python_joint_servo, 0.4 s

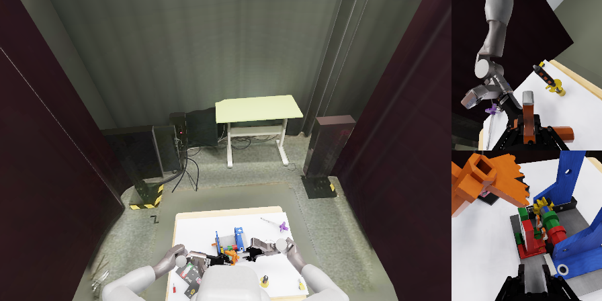R joints 18 43 -50 -72 20 -8 52, 354 -105 67, 6 82 -57, 99 -13 -8, 25. L joints -43 49 88 -91 -1 -43 -19, 270 -16 208, -16 -95 -25, -72 29 -63, 14. Camera -55 -9 1386, 71 -2 -71, -6 -100 -3
right.servo_j([0.318, 0.748, -0.864, -1.259, 0.347, -0.143, 0.912])
right.gripper.move(0.025)
left.servo_j([-0.751, 0.856, 1.531, -1.593, -0.015, -0.750, -0.328])
left.gripper.move(0.014)

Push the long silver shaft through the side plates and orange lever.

left.servo_j([-0.490, 0.846, 1.467, -1.583, -0.093, -0.727, 0.092])
left.gripper.move(0.000)
